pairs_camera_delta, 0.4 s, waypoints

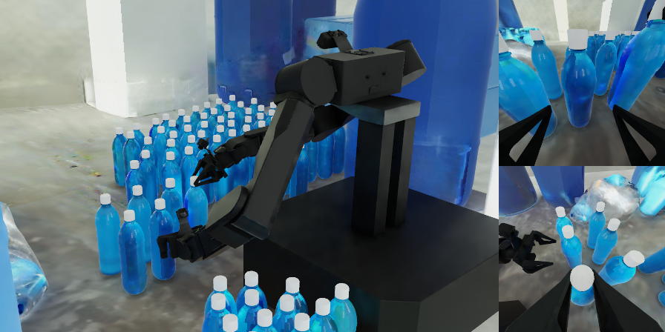R -173 49 1795, -76 62 -20, -47 -30 83, 29. L -227 215 1690, -52 -9 85, 85 -19 50, 96. Camera 954, 0 -94 -34

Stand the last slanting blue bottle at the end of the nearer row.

R: position x=-5 y=+4 z=-9 rotation rx=-0.6 ry=+0.2 rz=-0.1 grip=-29 | L: position x=+0 y=+0 z=+1 rotation rx=-0.3 ry=+0.6 rz=+0.3 grip=+1
